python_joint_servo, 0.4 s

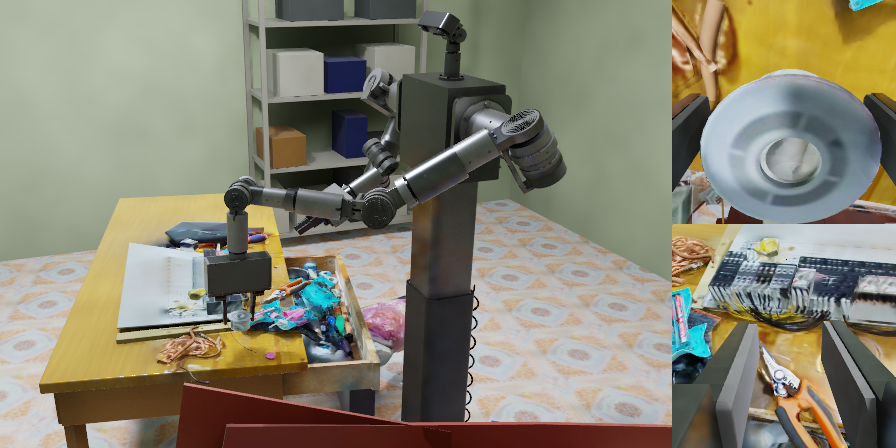R joints 122 -107 -139 -106 -32 97 38, 429 -23 194, 87 0 -50, 0 -100 0, 24. L joints -146 -109 112 -38 -8 94 61, 657 208 76, 3 -1 -100, -100 -2 -3, 57. Camera 935 1682 855, -32 -88 -34, -94 34 0
right.servo_j([2.133, -1.862, -2.423, -1.854, -0.552, 1.700, 0.666])
right.gripper.move(0.024)
left.servo_j([-2.551, -1.897, 1.958, -0.662, -0.144, 1.633, 1.066])
left.gripper.move(0.057)

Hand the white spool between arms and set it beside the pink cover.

left.servo_j([-2.545, -1.892, 1.884, -0.623, -0.087, 1.625, 1.272])
left.gripper.move(0.016)
